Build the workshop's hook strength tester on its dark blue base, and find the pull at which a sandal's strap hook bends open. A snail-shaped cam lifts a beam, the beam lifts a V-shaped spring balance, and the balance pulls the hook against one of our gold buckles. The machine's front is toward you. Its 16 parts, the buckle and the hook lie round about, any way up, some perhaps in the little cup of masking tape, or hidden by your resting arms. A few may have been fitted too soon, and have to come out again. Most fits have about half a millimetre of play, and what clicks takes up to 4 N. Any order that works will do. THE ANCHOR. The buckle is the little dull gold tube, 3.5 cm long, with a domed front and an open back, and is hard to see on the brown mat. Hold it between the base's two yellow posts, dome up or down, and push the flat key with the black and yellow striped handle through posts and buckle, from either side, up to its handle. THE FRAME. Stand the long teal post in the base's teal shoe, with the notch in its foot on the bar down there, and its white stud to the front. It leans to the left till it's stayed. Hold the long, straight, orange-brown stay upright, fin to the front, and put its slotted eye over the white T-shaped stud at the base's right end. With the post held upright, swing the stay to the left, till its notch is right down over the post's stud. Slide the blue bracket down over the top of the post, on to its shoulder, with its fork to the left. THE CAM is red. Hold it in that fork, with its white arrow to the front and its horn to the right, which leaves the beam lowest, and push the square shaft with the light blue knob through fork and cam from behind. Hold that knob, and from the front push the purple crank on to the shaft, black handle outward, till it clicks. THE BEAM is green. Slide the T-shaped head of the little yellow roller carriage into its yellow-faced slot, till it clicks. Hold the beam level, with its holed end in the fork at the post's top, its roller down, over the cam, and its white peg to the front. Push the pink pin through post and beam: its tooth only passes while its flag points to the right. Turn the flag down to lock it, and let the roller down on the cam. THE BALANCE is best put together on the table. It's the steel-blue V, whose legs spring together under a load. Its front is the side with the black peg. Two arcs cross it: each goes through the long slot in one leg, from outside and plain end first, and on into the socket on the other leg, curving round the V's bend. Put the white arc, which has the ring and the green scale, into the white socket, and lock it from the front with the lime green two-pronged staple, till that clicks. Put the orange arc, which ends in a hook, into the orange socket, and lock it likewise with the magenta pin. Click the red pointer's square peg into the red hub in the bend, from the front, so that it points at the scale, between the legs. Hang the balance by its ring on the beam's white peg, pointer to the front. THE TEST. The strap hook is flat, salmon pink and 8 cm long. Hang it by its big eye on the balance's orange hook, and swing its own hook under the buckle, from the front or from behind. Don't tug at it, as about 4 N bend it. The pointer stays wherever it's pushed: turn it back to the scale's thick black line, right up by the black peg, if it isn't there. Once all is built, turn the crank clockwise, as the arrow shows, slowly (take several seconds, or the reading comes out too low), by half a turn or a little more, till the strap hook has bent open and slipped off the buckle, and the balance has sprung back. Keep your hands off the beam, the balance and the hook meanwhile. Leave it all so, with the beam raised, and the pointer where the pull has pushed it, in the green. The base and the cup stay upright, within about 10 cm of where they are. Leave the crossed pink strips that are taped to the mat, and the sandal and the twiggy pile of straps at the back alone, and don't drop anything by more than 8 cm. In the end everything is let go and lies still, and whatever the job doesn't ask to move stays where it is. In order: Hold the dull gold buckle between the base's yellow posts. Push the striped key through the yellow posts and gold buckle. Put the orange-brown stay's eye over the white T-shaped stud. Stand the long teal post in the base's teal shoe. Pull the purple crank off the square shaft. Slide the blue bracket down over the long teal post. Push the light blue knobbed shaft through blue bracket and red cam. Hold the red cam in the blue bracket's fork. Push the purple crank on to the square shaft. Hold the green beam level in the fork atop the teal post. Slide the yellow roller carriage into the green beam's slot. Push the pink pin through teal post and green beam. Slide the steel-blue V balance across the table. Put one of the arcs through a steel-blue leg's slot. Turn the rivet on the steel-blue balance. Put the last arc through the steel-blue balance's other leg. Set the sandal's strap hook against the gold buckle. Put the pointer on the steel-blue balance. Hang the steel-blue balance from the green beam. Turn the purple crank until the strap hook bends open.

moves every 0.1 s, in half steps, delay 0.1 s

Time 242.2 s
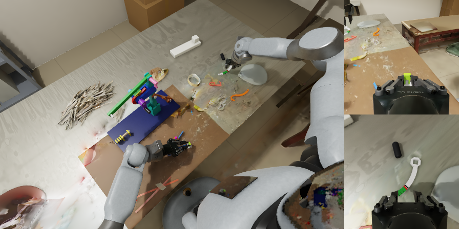C564 R593729447507592538599496490036e620603355 L526726320580550533538499408016e447669209

R523510531510520499500e508546495
R511506519506514502500
R512506515504510500500
R511504519507510500500
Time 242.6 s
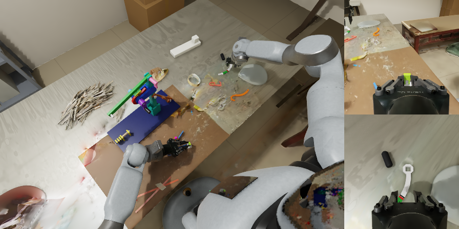C564 R597731452513590542597497478036e620609355 L526726320580550533538499408016e447669209

R512504518507510500500e506528494
R511504512504510500500e510530492
R508504510503510502500
R509502513504508500500
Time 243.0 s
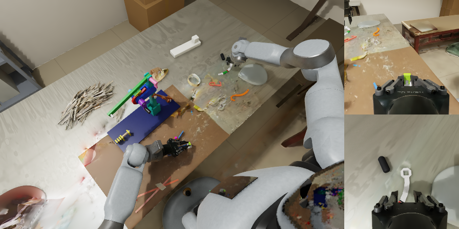C564 R598732455515588544596498471036e620614354 L526726320580550533538499408016e447669209

R507502512504506500500
R506504509503506499500e503520495
R506502509503506499500e506522494
R502502504
